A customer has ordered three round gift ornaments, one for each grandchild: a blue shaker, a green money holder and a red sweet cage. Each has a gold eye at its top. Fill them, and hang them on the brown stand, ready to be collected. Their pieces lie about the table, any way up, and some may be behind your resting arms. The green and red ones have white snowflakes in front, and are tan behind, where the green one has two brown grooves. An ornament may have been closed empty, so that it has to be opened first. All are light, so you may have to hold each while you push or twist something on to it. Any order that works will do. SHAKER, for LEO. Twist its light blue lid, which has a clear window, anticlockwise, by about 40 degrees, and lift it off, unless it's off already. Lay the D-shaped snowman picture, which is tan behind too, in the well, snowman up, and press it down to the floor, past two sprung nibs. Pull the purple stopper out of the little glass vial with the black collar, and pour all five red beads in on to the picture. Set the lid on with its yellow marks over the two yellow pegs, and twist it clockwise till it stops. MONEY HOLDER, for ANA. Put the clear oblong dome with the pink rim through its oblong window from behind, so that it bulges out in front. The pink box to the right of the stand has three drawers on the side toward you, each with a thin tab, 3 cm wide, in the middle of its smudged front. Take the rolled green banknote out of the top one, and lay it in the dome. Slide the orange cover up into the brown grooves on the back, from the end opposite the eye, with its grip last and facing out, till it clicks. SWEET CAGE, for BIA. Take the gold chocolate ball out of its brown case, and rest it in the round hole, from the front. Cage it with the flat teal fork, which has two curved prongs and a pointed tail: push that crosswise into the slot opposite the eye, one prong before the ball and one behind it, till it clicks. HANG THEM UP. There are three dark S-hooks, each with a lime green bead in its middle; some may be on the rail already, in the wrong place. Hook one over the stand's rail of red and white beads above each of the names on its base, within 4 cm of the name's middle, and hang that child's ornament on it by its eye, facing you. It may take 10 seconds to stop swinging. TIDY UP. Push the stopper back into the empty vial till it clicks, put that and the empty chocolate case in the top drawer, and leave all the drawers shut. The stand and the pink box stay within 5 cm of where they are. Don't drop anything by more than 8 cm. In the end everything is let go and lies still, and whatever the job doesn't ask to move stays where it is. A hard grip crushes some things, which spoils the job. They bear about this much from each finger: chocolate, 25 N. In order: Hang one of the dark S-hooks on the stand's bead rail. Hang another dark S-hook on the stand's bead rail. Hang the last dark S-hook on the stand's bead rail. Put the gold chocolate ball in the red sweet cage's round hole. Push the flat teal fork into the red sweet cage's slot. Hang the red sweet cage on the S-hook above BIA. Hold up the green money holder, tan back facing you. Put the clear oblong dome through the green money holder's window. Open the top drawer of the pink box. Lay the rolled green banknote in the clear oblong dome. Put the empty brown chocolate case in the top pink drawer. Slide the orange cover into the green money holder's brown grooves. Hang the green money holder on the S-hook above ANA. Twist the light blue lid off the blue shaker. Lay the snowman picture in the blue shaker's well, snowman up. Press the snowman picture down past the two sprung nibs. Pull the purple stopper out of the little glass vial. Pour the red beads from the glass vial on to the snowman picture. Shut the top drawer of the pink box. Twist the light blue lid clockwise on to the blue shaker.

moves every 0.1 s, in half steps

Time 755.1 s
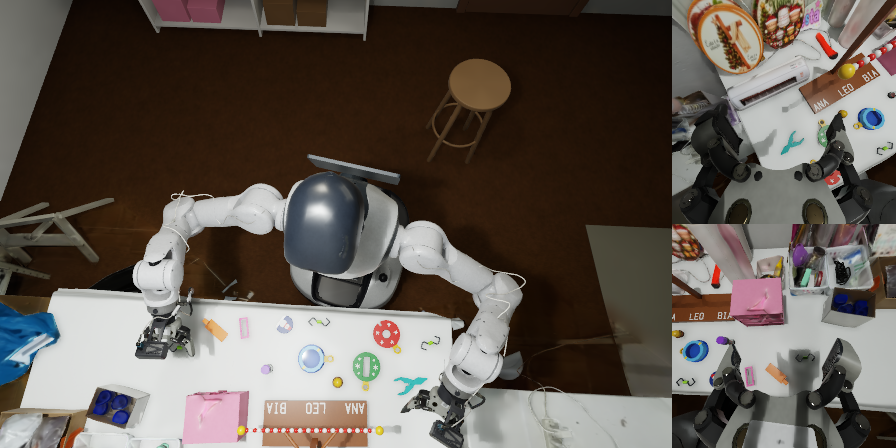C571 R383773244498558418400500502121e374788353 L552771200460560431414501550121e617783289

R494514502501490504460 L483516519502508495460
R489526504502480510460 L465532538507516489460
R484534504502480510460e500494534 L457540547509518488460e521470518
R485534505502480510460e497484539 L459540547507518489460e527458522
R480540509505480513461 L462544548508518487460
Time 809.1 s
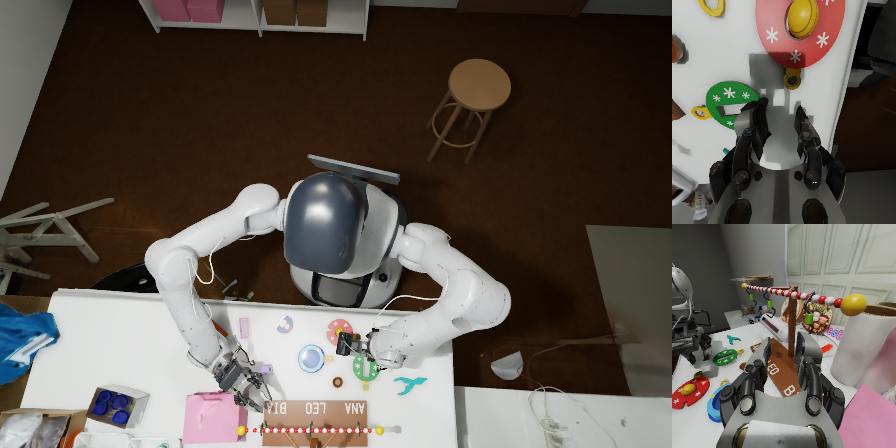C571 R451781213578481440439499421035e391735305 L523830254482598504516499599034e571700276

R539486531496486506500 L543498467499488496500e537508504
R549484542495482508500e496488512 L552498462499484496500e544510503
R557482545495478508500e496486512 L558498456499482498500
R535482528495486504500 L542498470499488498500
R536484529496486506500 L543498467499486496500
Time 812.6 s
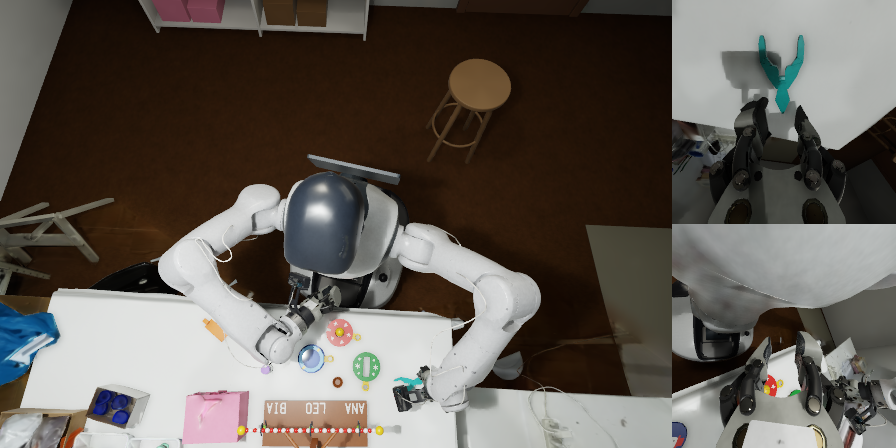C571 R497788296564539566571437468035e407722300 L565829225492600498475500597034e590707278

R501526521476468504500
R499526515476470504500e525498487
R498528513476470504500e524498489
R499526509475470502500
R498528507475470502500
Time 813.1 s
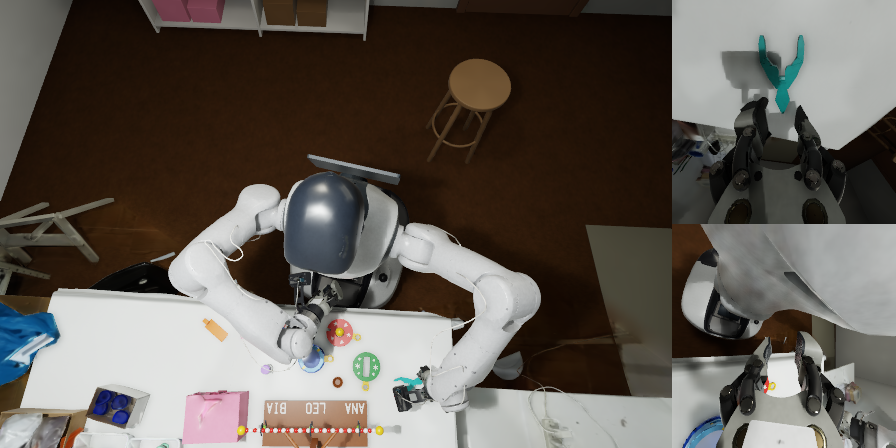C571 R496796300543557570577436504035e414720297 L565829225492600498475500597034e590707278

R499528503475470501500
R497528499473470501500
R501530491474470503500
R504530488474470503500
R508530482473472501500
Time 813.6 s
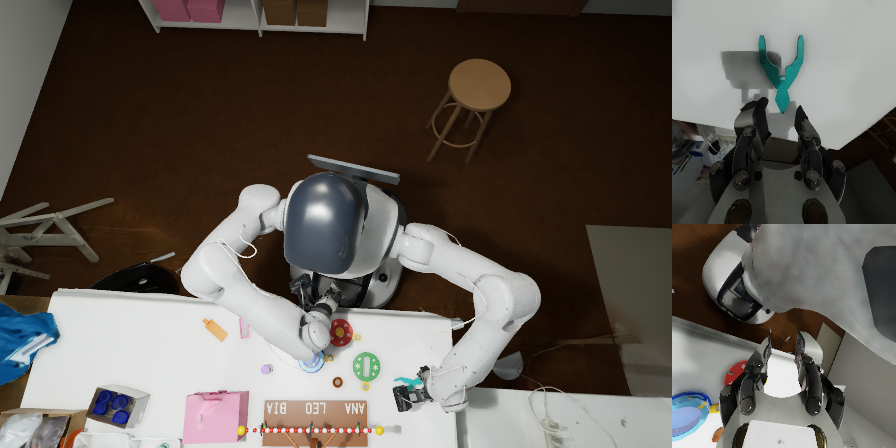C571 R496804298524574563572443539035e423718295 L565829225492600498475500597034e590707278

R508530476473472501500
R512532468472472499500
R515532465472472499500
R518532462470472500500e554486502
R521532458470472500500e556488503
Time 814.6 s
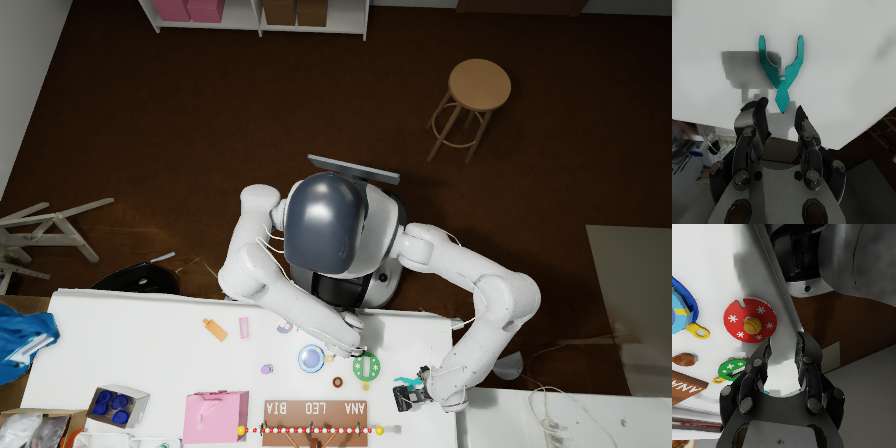C571 R505821275503597523541478588035e445716294 L565829225492600498475500597034e590707278

R523518470483486500500e514520486
R528520460478484499500e513524483
R533520469484486497500
R517512483491492499500
R512512487492494501500
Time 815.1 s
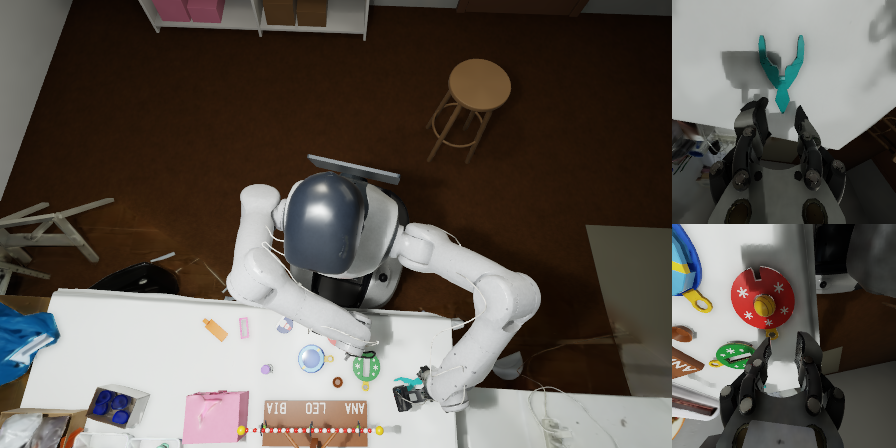C571 R511825267502600509531491595035e449720292 L565829225492600498475500597034e590707278

R514512480490492502500e501522485
R514512480492492501500e496528482
R516510490495496498500
R509506490495496498500
R510506492496496499500
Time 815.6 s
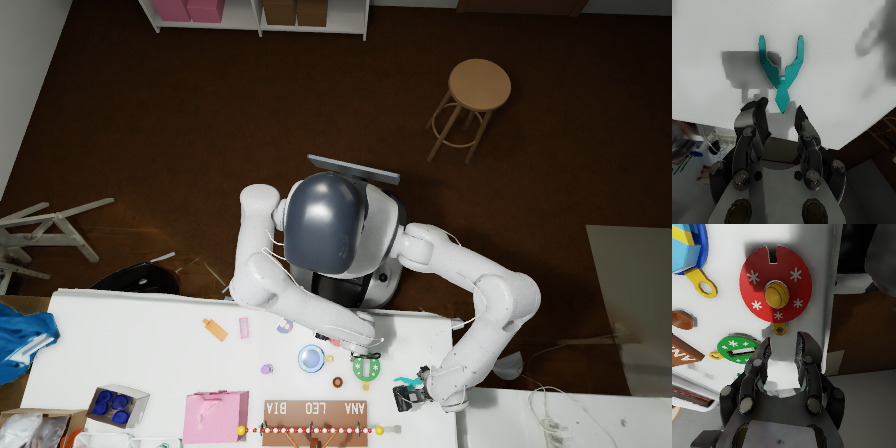C571 R513827263501600502526498596035e449723290 L565829225492600498475500597034e590707278

R508506493496496499500e493522486
R507508491496496499500e488526483
R509506497497498499500
R507504495
R506502498
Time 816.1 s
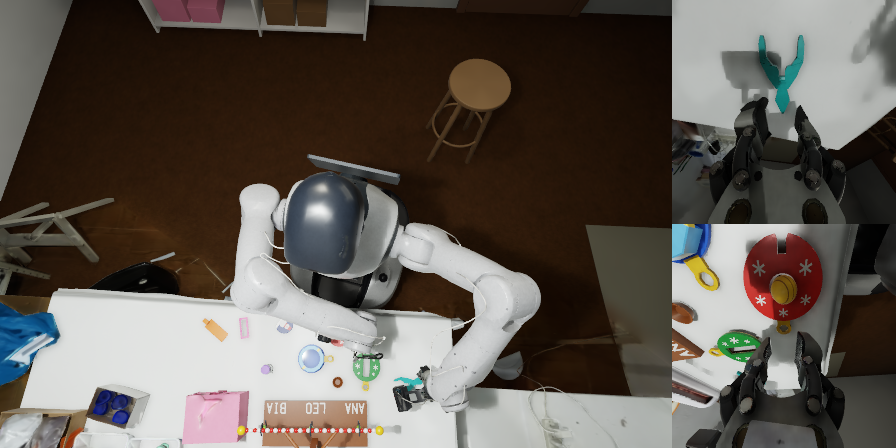C571 R515828261501600499524501597035e449726288 L565829225492600498475500597034e590707278

Re493512492
Re491510493
hold
hold
hold
R500520500499498498500 L500520500
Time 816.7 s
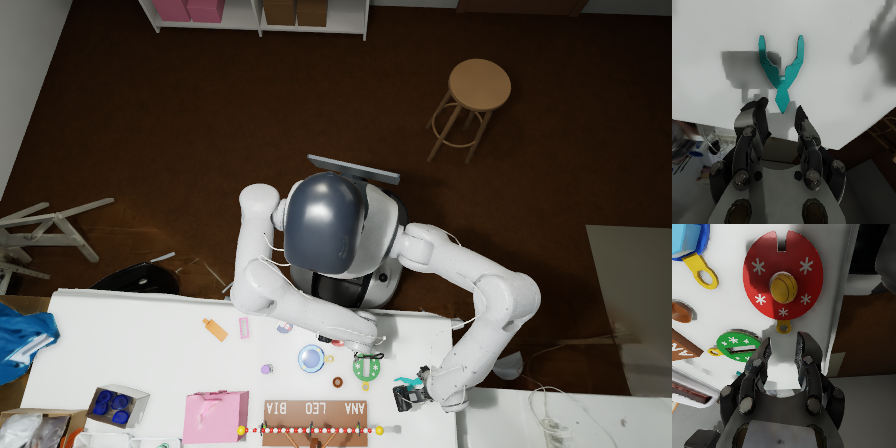C571 R515829261501600498524501597035e448728287 L565830225492600498475500597034e590708277

R500540500 L500540500
R497542503 L499538503
R499532503e495534485 L498528501
R500520500e488532485 L497516499
R504512505 L498510501
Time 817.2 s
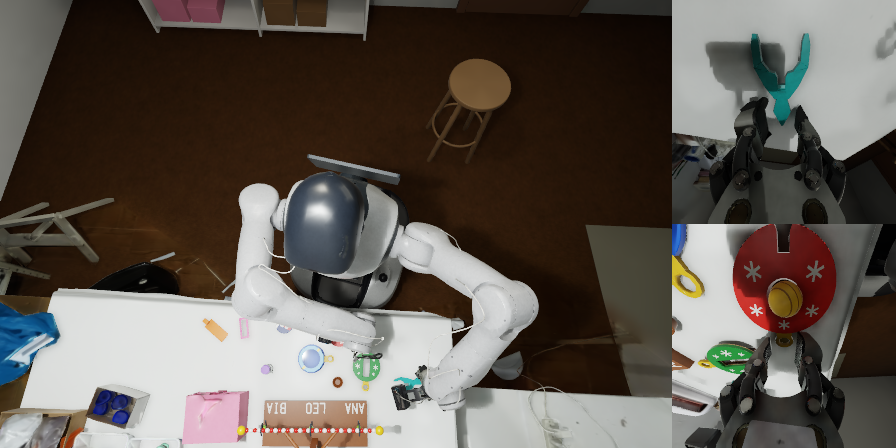C571 R515836260502600498523502597035e448734284 L565837225492600498474500597034e590711274

R501506502502500499465 L497504499500502500466
R498504501502500499465 L497502499500502500466
R498502501500500500477 L497500499500502500478
R498502501500500500477 L500500500500500500478
R498502501500500500477 L500500500500500500478
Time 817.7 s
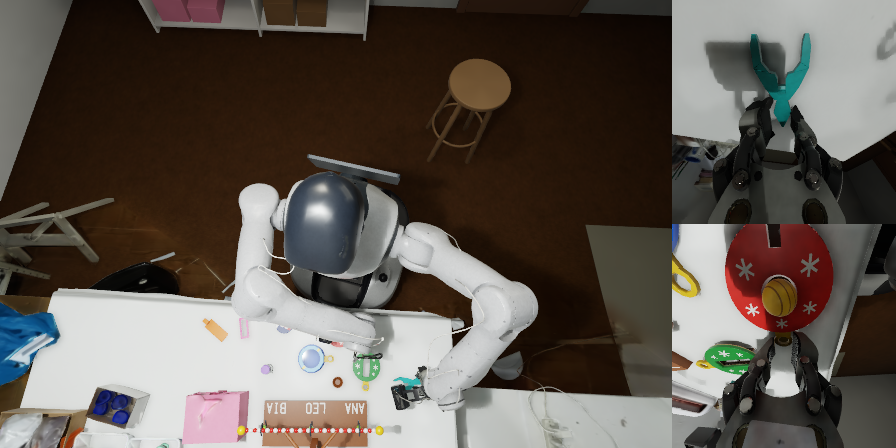C571 R516836260502600499523501597024e447734284 L565837225492600498475499597022e590711274

R498462501 L500460500
R498422501 L500420500
R502438495 L499438492e514476538
R502478495 L500480494e516498515
hold
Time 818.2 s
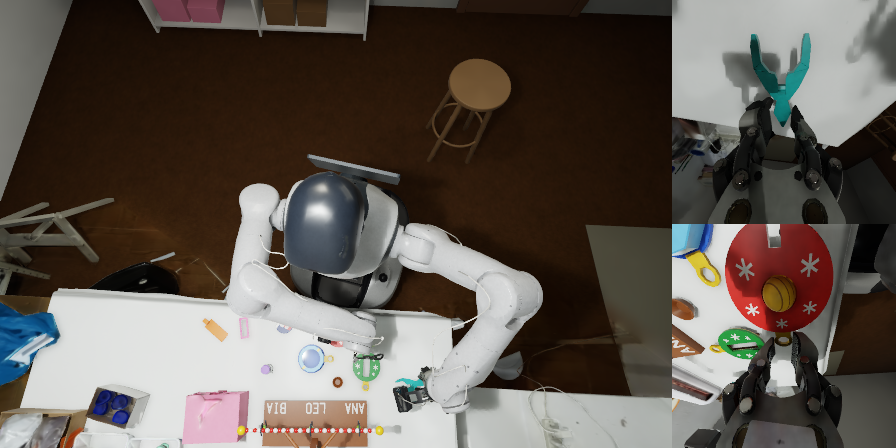C571 R515827260502600499523501597024e445730285 L565827225492600498475499597022e591707279

hold
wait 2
R483490489501516497490
R467484478502532495490
R456480467502538493490
R456482467502538493490
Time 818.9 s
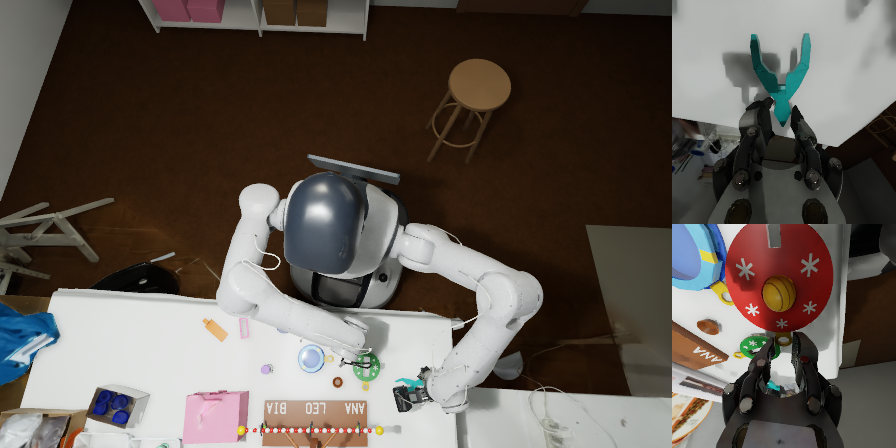C571 R509824256506600500543498590024e438729286 L565827225492600499475499597022e592707279

R456482467501538491490
R456482467501538491490
R457482469502536493490 L474494516505492509490
R462484471502532495490e469486513 L448490532513486519490
R471488479501524496490e481486511 L453492528512488517490
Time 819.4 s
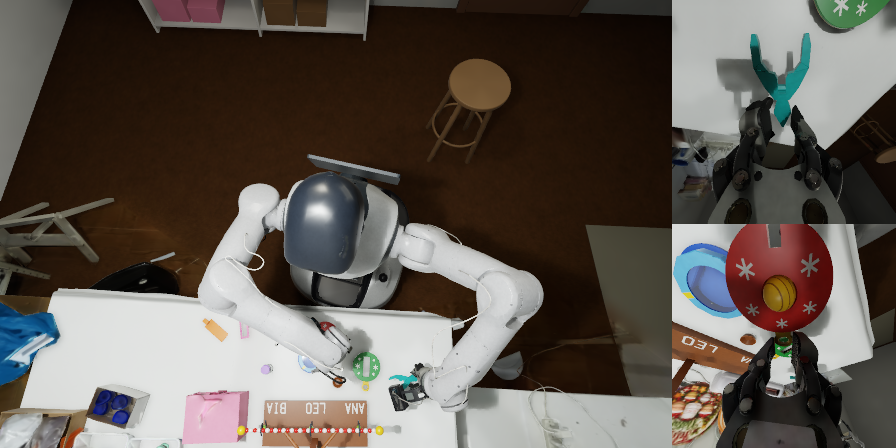C571 R500820250512599499568492573024e428727288 L559826229484599503469492595022e592707279

R470488475499524496490 L454492527514488514490
R466486476501528496490 L445492535517484517490
R471488479501524496490 L451494530512488515490e511508500
R471488479501524496490 L453494530512488515490e515510501
R466488476502530493490 L440490534516484520490
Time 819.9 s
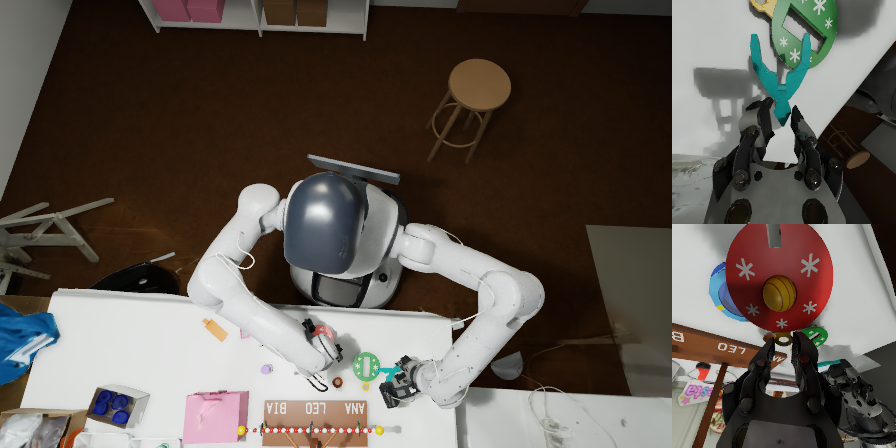C571 R492817244516599497583489555024e422726290 L545824237468594512460475588022e593708279

R470490477501526496490 L453492528514488516490
R471490479501524496490e483494511 L453494530514488514490
R468488477502528493490 L445492535515484518490
R468488475501524496490 L452492532514486516490e516514498
R470488477501524496490 L451492530514486516490e520518497
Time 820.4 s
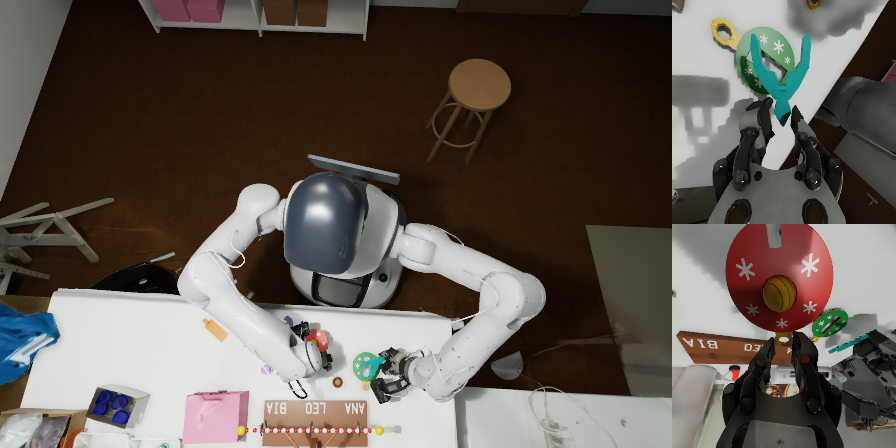C571 R485814239520598495592484535024e416726292 L532822245453586518454458578022e595710279

R468486475501530496490 L442490534516484520490
R470488477501526496490 L451494530514488516490
R470488477501524496490 L451494530514488516490
R466486476502528495490 L442490534515484518490
R469488479502524495490 L452492532514486514490
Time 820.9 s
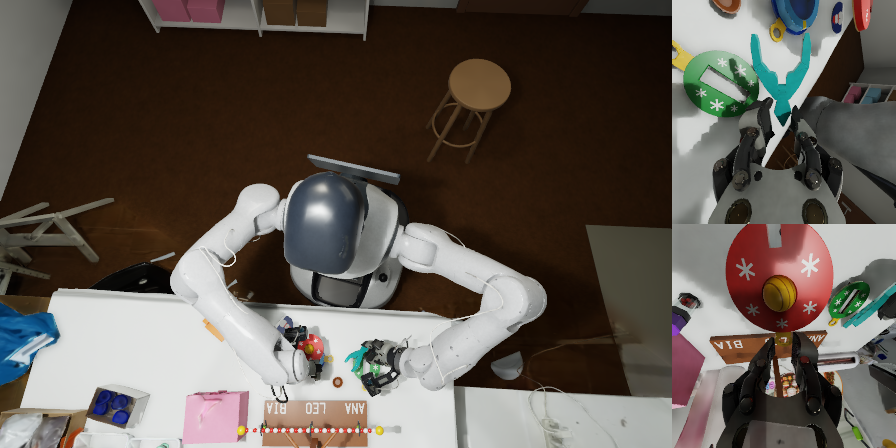C571 R478810234522597491597479512024e411726294 L518819253438575522452441565022e597714278

R468490477501526496490 L452492532514486516490e521526494
R466490476501530496490e487492511 L444492533516484520490e524534491
R472490480501524496490e493490511 L451492530512488517490
R468488477501524497490 L452492532514488516490
R465486474502528495490 L443490536518484519490
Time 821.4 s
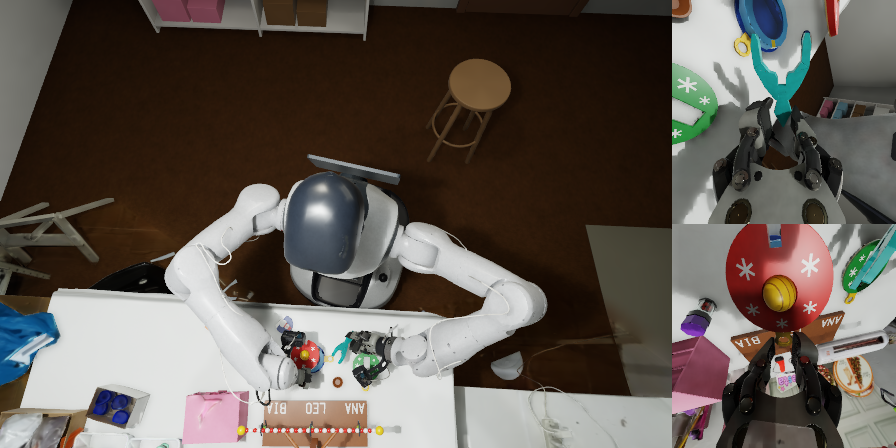C571 R471807229524596488596475489024e408726297 L504817261424561521455427551022e601720275

R468488477501524496490 L452494532514486516490
R483496489499512498490e503486508 L452492532514486516490e509534484
R497500497e510482505 L443490536518484519490e507542478
R497500497 L453492534514488516490
L453494534514488516490
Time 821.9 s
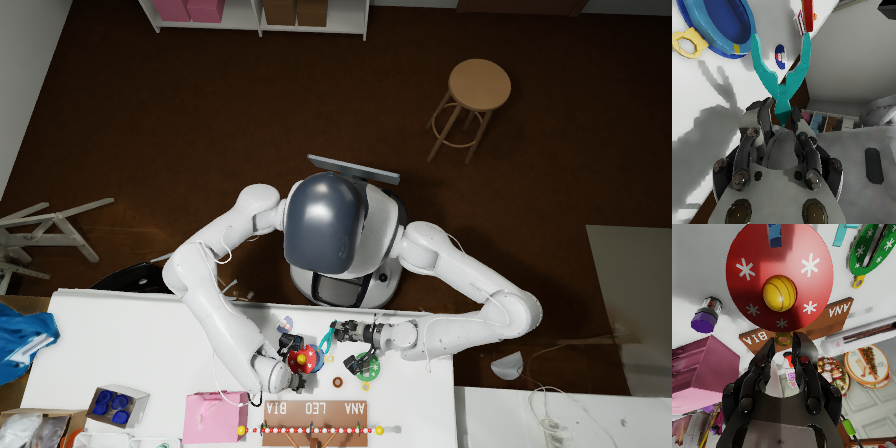C571 R468806227524596486595474482024e407724298 L491814268413546517461415535022e601727270

L444490533518484519490
L453494534516488514490
Re512484504 L454494531516488514490
Re515482505 L451492528514486516490e481548466
R495500498 L455496529514490514490e480550469
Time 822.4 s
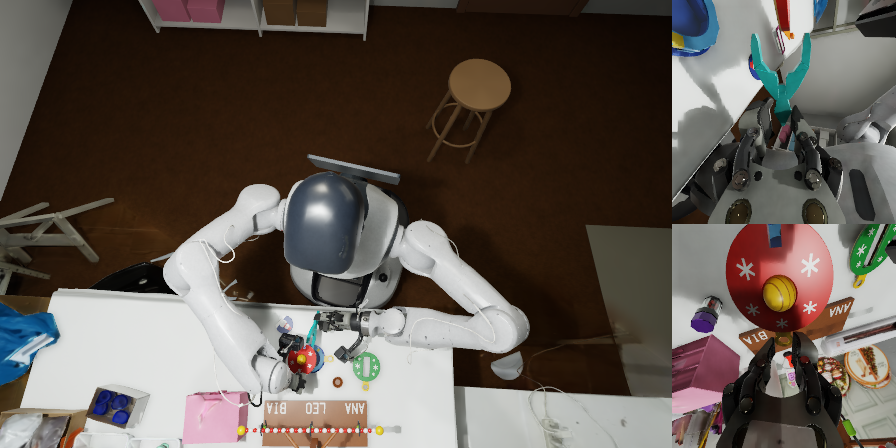C571 R468806227524596486595474482024e409722298 L479812274406533510470407521022e597735263

L473498520510494509490
L484498497506498504490
L489498481
L491498474
Re512486504 L493498479501498502490
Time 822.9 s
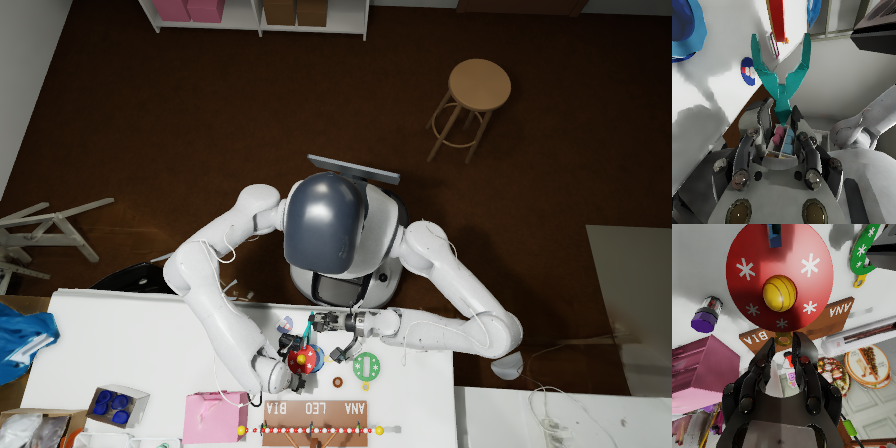C571 R468807227524596486595473482024e409722298 L474811273404528509474405516022e594739260

Re512486504 L494498483
L495500485
L495500487
L495500487
L495500487503498501490
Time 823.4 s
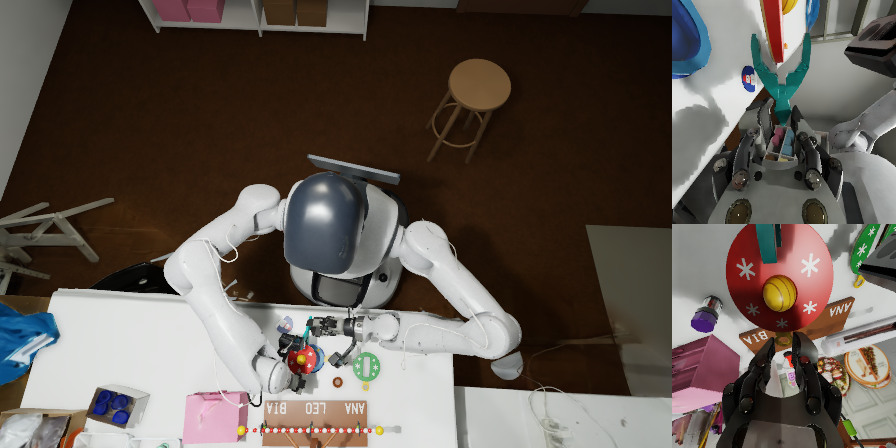C571 R468807227524596486595474482024e410721299 L473810270404527508474405515022e593739259

L496500489e504510499
L499502496
hold
hold
hold
L501502496499498503490
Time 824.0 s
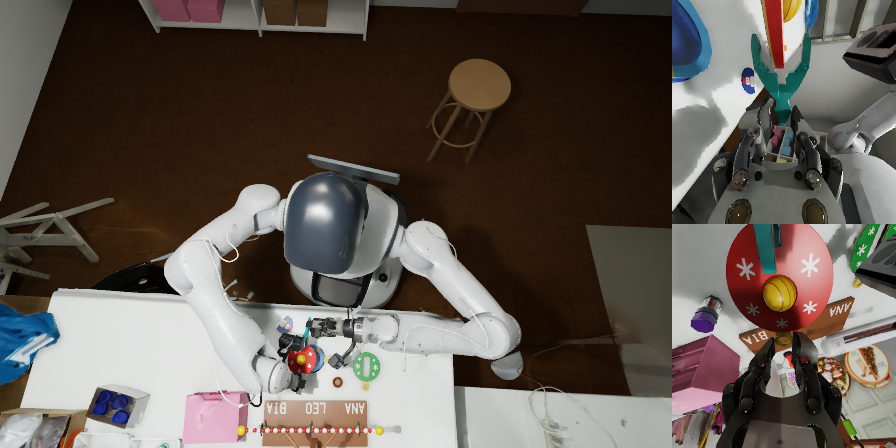C571 R468806227524596486595474482024e410720299 L472810269404527508475404514022e594740259

L502502495499496504490
L500502489
L498500484
L497498480
L495498481
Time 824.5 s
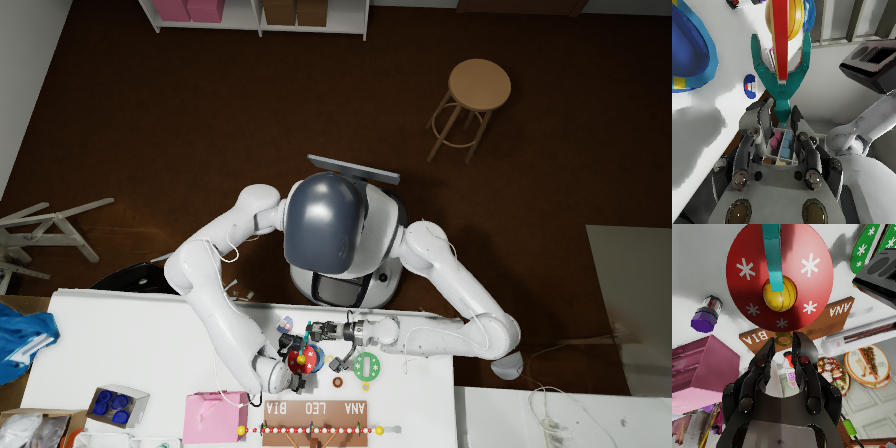C571 R468806227524596486595474482024e410720299 L472810266403525506476404514022e594741259

L496498482
L496498484
L497498486
L497498486
L497498486
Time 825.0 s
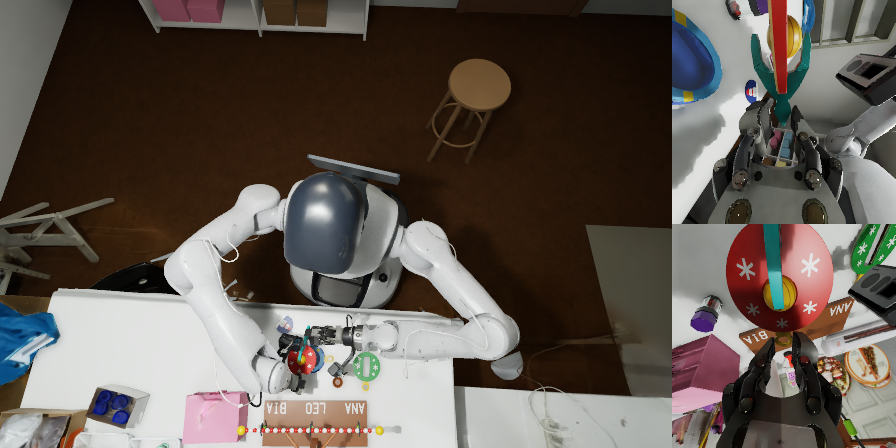C571 R467806226524596485595474482024e410720299 L471810262403525507476404514022e593740259

L496498484
L498498488
L498498490e505506502
L500498494e505506502
hold
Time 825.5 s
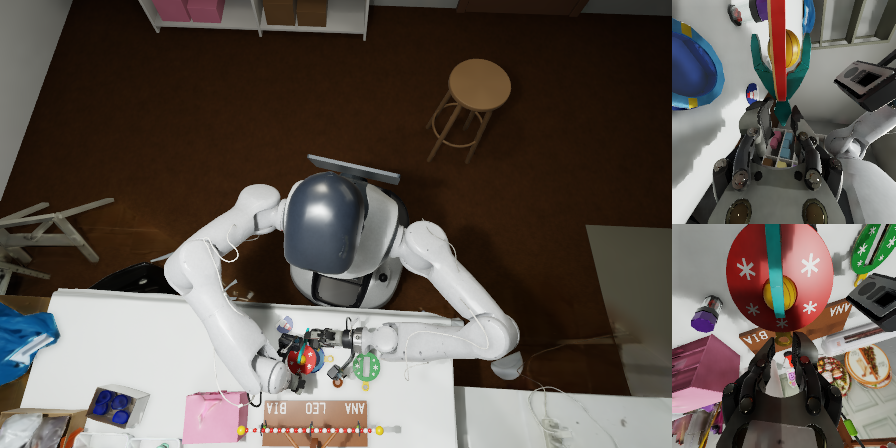C571 R467807227524596486595474482024e410720299 L471810261403525507476404514022e593741259

hold
hold
L499500498500500500514
L499500498500500500512
L499500498500500500509
hold
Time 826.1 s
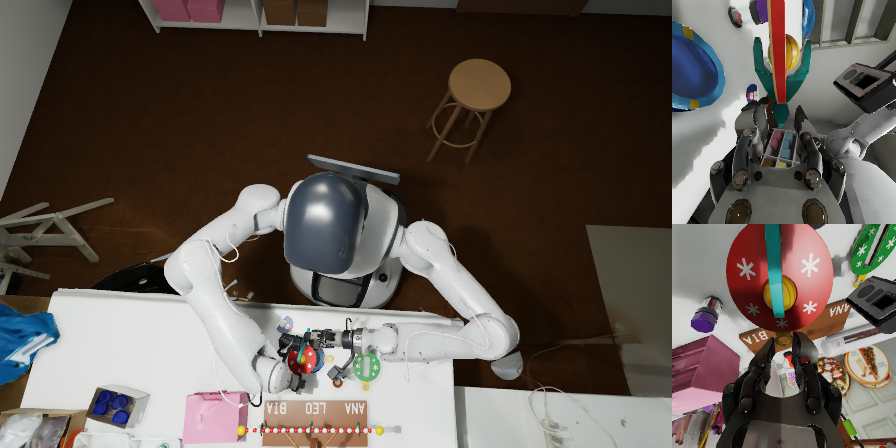C571 R468807227524596486595474482024e410720299 L471809260403525506476404514032e594741259

hold
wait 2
L517496500
L532492499
L535492496
L518496498
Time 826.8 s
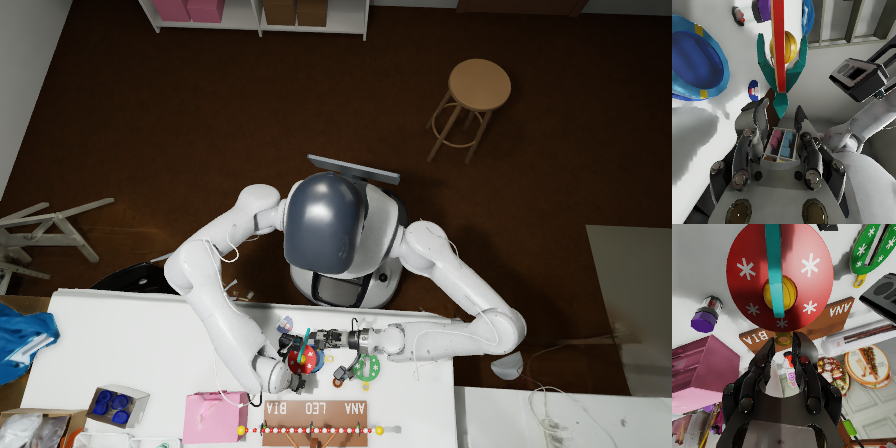C571 R468807227524596486595474482024e410720299 L476808260403525507476404514032e599740263

L515496499
L517496500
L518496498
L515498499
L513498500
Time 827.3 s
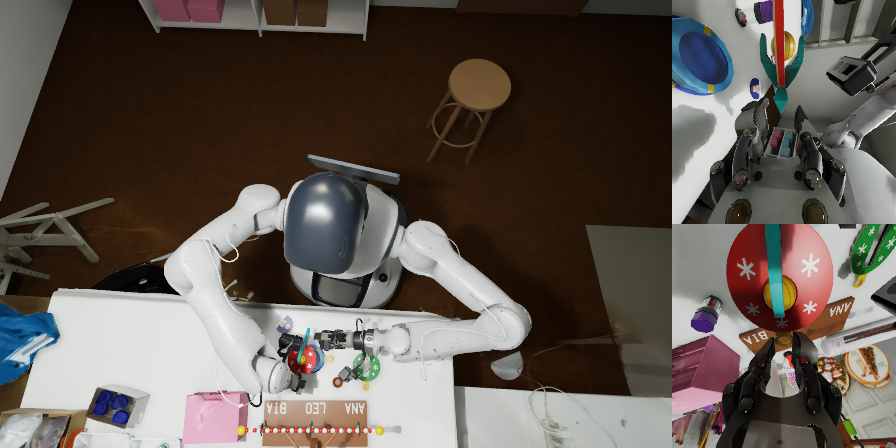C571 R468806227524596486595474482024e410720299 L480807260403525507476404514032e602740265

L513498502e521508516
L515496499e523510517
L510496498
L504498501
hold
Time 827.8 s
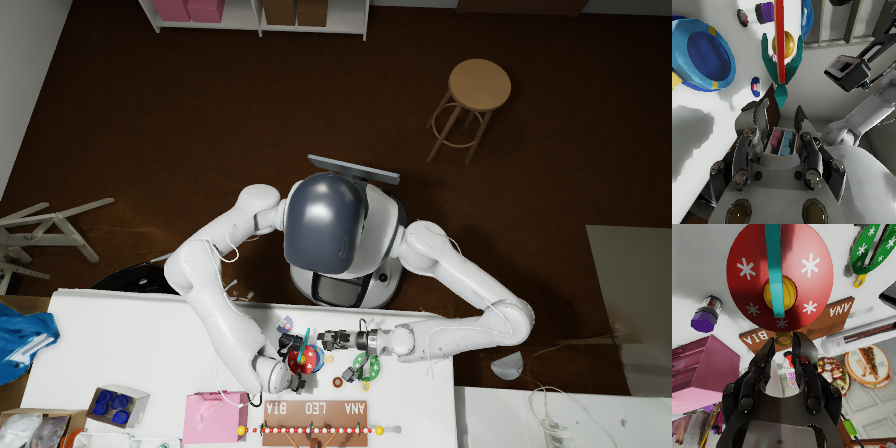C571 R468806227524596486595474482024e410720299 L482807259403525506476404514032e605741268

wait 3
R490488491484500504490
R482476481469500509490
R478466480465502510490
R478466480465500510490
R476468481465500510490e491472535
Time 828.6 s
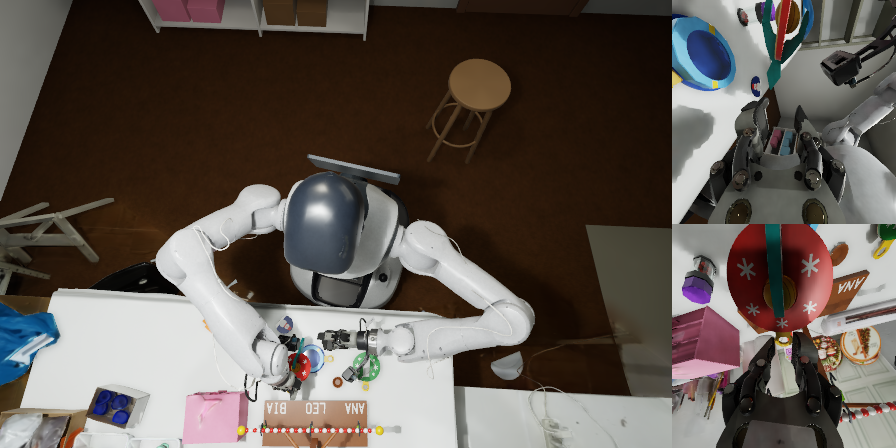C571 R463800221516590459597477488024e406717305 L482807260403525507476404514032e606741268

R476468481465500510490e495472534
R474468480464500513490
R476470481466502512490
R477472483466502512490
R476472481465500510490
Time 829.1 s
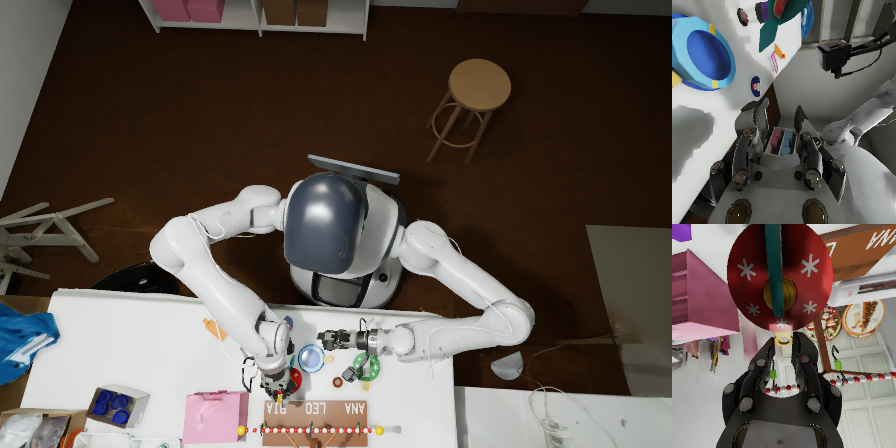C571 R457792214507573432599485494024e403713311 L482807260403525507476404514032e606741268

R474472482465500510490e500486517
R474472482466502512490e507484512
R477472483467500514490
R479474482466500512490
R476474481465502510490
